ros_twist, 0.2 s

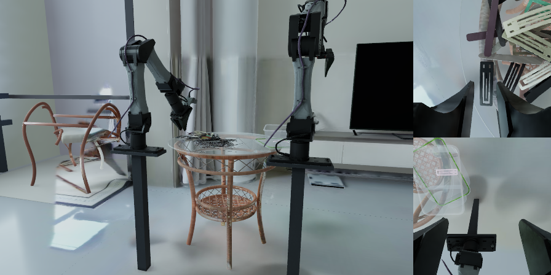R 271 -353 305, 47 -1 -88, 0 -100 2, 87. L 337 252 49, 55 -22 -81, -40 -92 -2, 27. Camera -959 -281 252, 94 29 -18, 30 -95 0

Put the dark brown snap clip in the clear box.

right_twist: {linear: {x: 0.000, y: 0.000, z: 0.000}, angular: {x: 0.00, y: 0.00, z: 0.00}}
right_gripper: {position: 0.087}
left_twist: {linear: {x: -0.006, y: 0.002, z: -0.030}, angular: {x: 0.00, y: 0.10, z: 0.00}}
left_gripper: {position: 0.027}
